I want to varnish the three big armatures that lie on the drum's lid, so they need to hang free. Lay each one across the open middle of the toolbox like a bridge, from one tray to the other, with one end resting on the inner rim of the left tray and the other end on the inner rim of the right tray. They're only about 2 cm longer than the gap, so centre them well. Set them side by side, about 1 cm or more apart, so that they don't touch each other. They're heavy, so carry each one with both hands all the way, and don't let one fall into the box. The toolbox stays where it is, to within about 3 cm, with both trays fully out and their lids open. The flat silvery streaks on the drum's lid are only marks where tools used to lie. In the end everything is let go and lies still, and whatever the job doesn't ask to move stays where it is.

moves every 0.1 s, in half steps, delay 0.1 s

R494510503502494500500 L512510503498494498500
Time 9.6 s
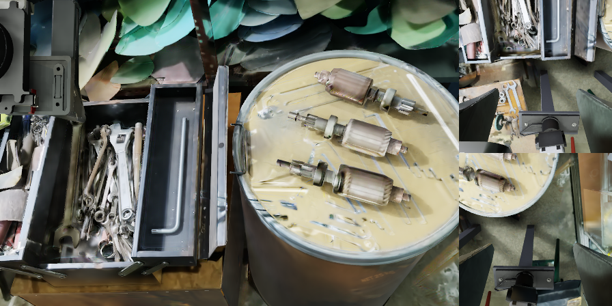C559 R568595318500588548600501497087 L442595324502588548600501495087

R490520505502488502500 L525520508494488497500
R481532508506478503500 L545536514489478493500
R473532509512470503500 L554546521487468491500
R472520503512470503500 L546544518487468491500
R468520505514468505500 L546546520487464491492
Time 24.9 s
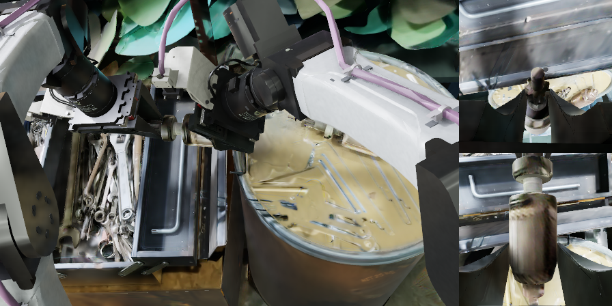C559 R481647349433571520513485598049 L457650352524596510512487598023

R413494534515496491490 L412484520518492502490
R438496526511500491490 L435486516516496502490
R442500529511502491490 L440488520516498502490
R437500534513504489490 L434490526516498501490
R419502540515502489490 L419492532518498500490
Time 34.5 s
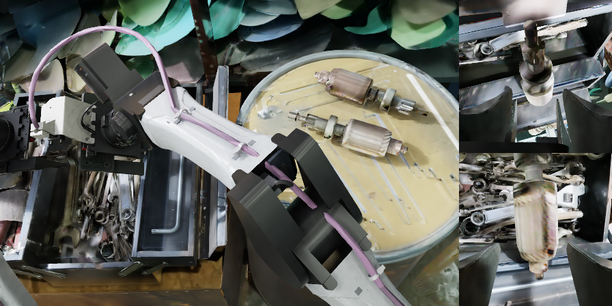C559 R437669357439577521499473596072 L413668357528592525499474596057

R558398497503502506500 L555406513507498505500
R567400506505502508500 L562408514509498505500
R547414514507500509500 L541432508507496505500
R551422511507502509500 L547450504502496504500
R559432505505502510500 L558462501500498504500
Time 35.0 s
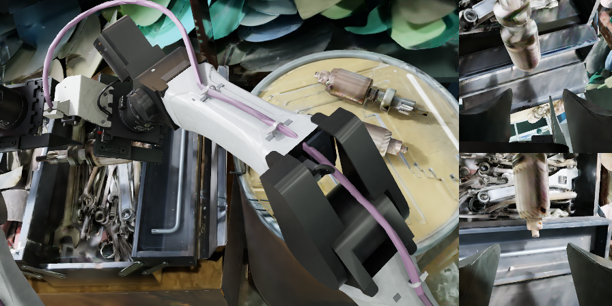C559 R448659356440577521501475597072 L424655359528592527503471596057

R574436501503504510500 L576462501500502504500
R581432508503506512500 L583462504503504506500
R583434510503508514500 L581466505503504506500
R581442508503508514500 L579472505503502506500
R557448503503504512500 L553476505503500506500
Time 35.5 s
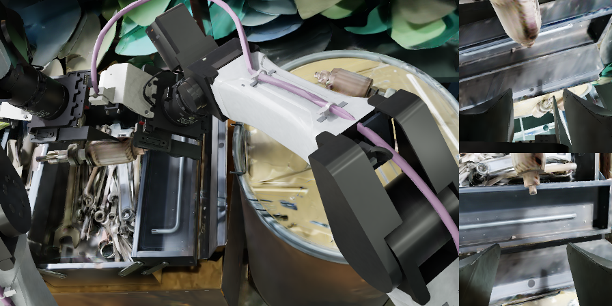C559 R465657356440577521508479598072 L442654359529593521509476597057

R557450503503504510500 L553476507505500506500
R562452502503504512500 L557474509507500507500
R577450503503506512500 L573474509507502507500
R559448507505504512500 L555472509507500505500
R555448507507504511500 L553472511507500505500
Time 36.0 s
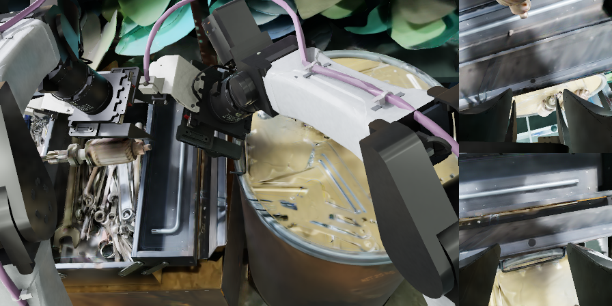C559 R480657355440577521515485598072 L457654359528595516516478596057

R560454502505504512500 L557474511507500505500
R574456501503506510500 L574474513507504505500
R559454507505504510500 L558472515506502503500
R559454505505504510500 L554472519508500503500
R564458498503504510500 L559472525508500503500
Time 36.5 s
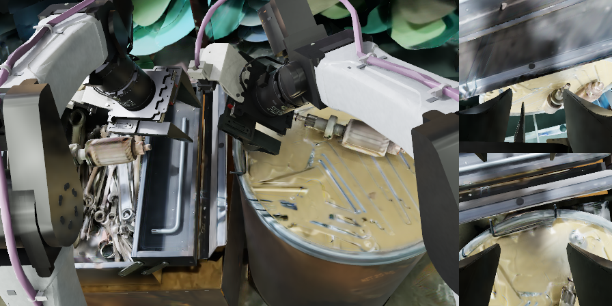C559 R494656356439575524522488597072 L471655358527595513522481596057

R578462497501504508500 L575474525506504503500
R560462500503504508500 L558478523506502503500
R558462501505502508500 L556488521502500504500
R562462496503502508500 L560490520500500504500
R576462495503504508500 L576490523502502504500
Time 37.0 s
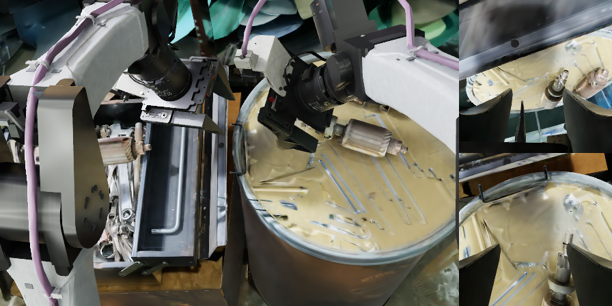C559 R508656356438575524528493596072 L485653359526596512528480594057

R558460501505504508500 L560488519
R558462501505502508500 L558488519502500504500
R562464498505502508500 L562486520502502504500
R576464501505504510500 L576488523502504504500
R558462503507504507500 L562490518
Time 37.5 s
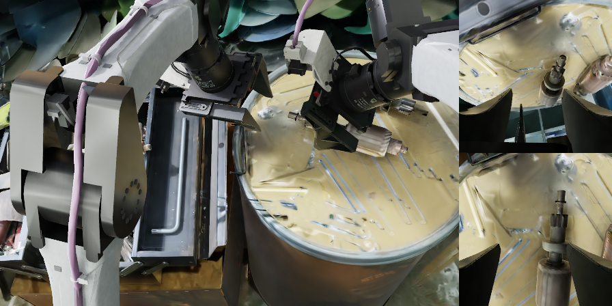C559 R523656355438575524535499594072 L499653360525596509534483593057

R550462501507502507500 L554490519504500502500
R544462500507500505500 L546488520504498502500
R540462502507500505500 L546488520504500502500
R541460510511500505500 L544488516
R534460515511500505500 L536488517504500502500
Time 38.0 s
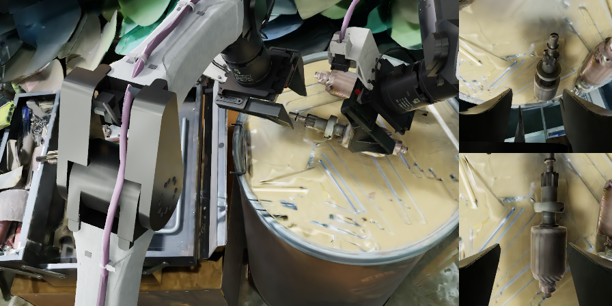C559 R535656353437574524540504592072 L511654361524597506538485591057

R524460516513498505500 L526488516
R520460518512498503500 L522488518
R518464516510498503500 L519490514
R518464518510500503500 L519490514504498502500
R520466518510500503500 L519490512
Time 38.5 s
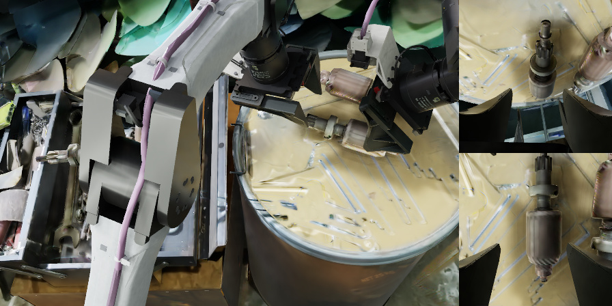C559 R540655353437574524541505591072 L516654361523597506540485590057

R520470516508500503500 L519490514
R514472517508500503500 L515488515
R508474517508498503500 L509488513
R503476514508498503500 L505488514
R501476514508498503500 L501488512
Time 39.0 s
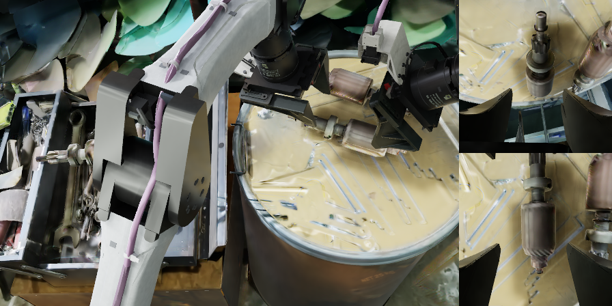C559 R542654353437573526542504591072 L519654362523597505541486590057

R501478514508498501500 L501490512
R503478514508498501500 L501490512
R503480512506498501500 L503490512
R501486508 L503490512
R500492504 L501494506
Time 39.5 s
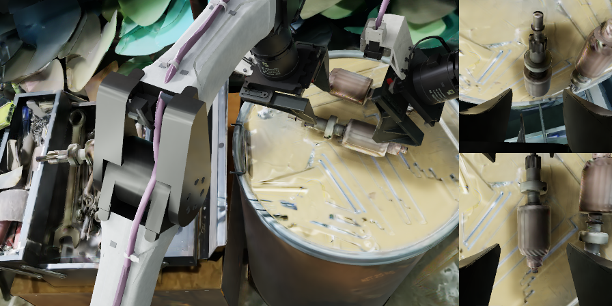C559 R543652355436572527541502591072 L519653363523597507540484590057

L500500502
hold
hold
R498518500 L500520502500502500500
R498540500 L502538504
R496558498 L500558502
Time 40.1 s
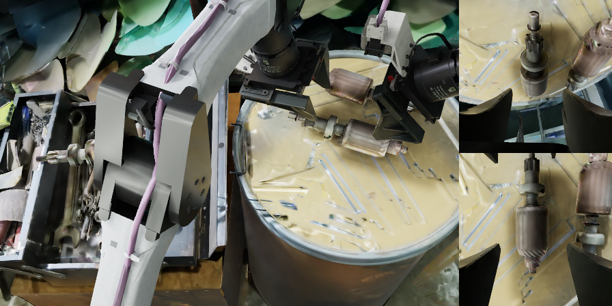C559 R543651356436571529541500591072 L520653364523597508539483591057

R494576482492502501500 L498570496494502503500
R494578476488502501500 L495568492492502503500
R492566479488502501500 L495558492494502503500
R492548481490502501500 L495538492
R492544481490502501500 L495534492
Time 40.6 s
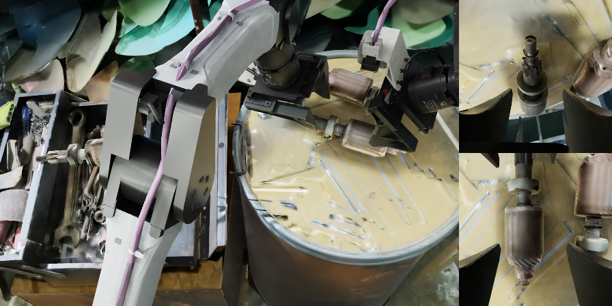C559 R543660358436571530541498591072 L520662365523597508539483591057

R494542480490502501500 L495532494
R494544480490502501500 L495536492
R492546479490502501500 L495538492
R492546481490502501500 L495538492
R492546479490502501500 L495538492
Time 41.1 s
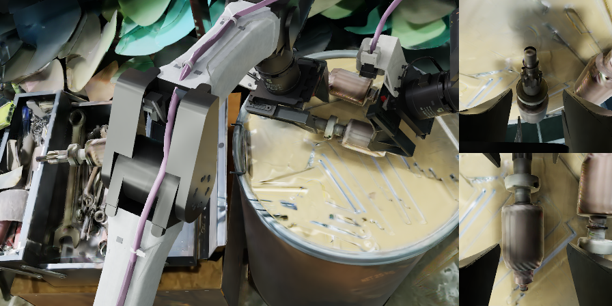C559 R543663358436571530541497591072 L521665366523597508539483591057

R494540478490504501500 L493532491
R494534478490504501500 L493526491
R494528480490504501500 L493520491
R494526480490502501500 L495518492
R494526480490502501500 L493518493
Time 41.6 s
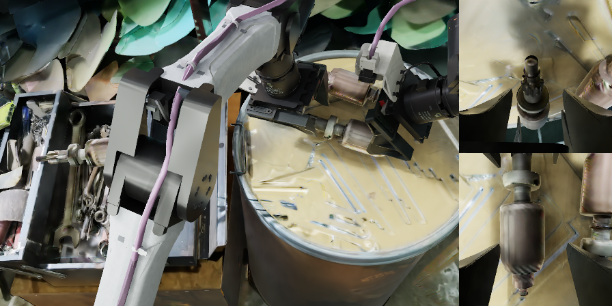C559 R543665358436570531541497591072 L521667366523597508539483591057

R494526480490502501500 L495518492
R497522484490502501500 L495516492
R497514490494502501500 L496508496
R497506494 L498504498
R500502496
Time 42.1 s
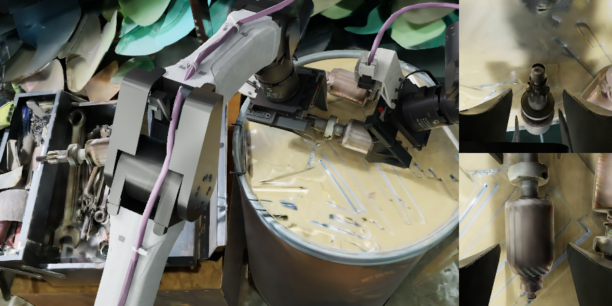C559 R543668355436571528542502591072 L520670365522597507540485591057

hold
hold
hold
R500498502502500498460 L498498500500500498460
R500498502502500498460 L500500500500500498460
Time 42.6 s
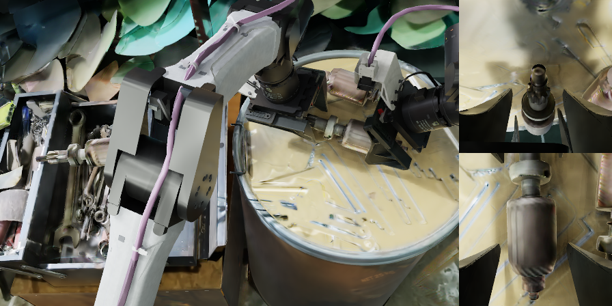C559 R543669355436571528542502591063 L520670365522597507540485590047

R500498502500500498460 L500498500500502498462
R500498502502500498460 L500498496498502500478
R500498502502500498460 L500498498498502500478
R500498502502500498460 L500498498500502500478
R500486500 L500484500
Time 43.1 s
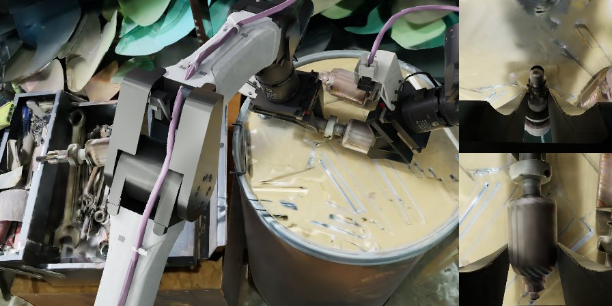C559 R542669355436571528542503591049 L520670365522597507540484590023

R500474498 L500472496
R499448494 L501446494
R499422492 L501420490
R504388496508500497490 L505388493506500497490
R511356509520500496490 L511356507515500493490
R512348525528498497490 L516348521523498490490
R509352531534496499490 L512352525527496487490
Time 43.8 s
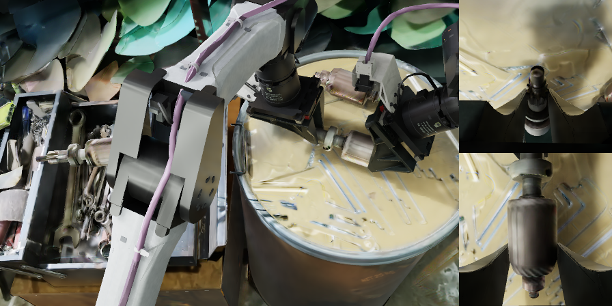C559 R541663346437575519544515589049 L519665357518598495543497590023

R505378534532496503490 L506376526525496492490
R501400532530496503490 L506398522523496492490
R501414532528494503490 L506412524521496492490
R501418530526494504490 L504416522521496492490
R501418530528496503490 L506416522521496492490
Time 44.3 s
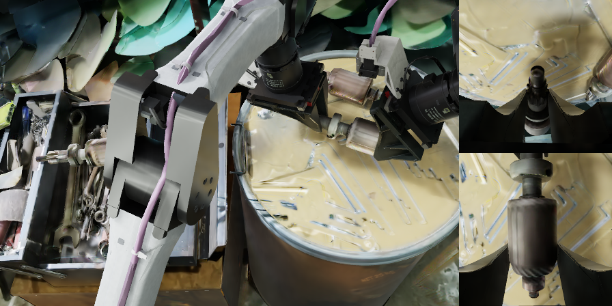C559 R542656346438576520544512589049 L520658357520598497543494590023

R501420532529496505490 L504418522522496494490
R499426528527494506490 L504424522520496494490
R496442522521494506490 L503440516516496495490
R495466513513496507490 L503468506508498495490
R496490502505498506490 L502494498
